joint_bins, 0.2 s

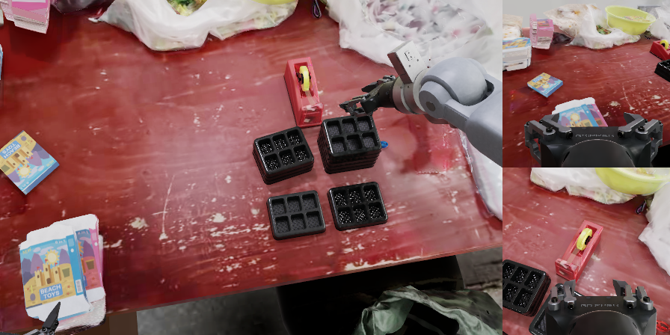R joints 4 32 -60 82 75 -36 -4, 636 -304 128, 54 25 -81, 46 -89 3, 61. L joints 128 -71 -75 -137 -29 30 31, 309 333 205, 80 -24 -55, -29 -96 -1, 102. Camera 87 10 1030, 42 -7 -90, -17 -98 0

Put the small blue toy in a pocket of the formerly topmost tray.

144 117 107 109 78 149 51 103 128 128 128 128 128 128 128 255
